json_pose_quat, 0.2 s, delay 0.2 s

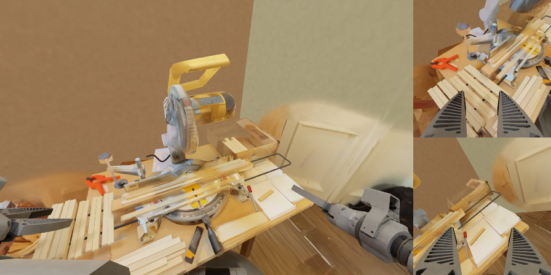R 257 -307 153, 86 22 -46, -4 -87 -50, 119. L 118 446 211, 58 -21 -79, -34 -94 0, 72. Base. Camera -123 32 636, 83 3 -55, 3 -100 0
{"right": {"position": [0.257, -0.307, 0.153], "rotation": [0.213, -0.841, 0.147, -0.476], "gripper": 0.119}, "left": {"position": [0.118, 0.446, 0.211], "rotation": [0.055, 0.931, -0.166, 0.321], "gripper": 0.072}, "base": [0.000, 0.000, 0.000]}

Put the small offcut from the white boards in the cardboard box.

{"left": {"rotation": [0.056, 0.931, -0.165, 0.321]}, "base": [0.019, 0.006, -0.024]}
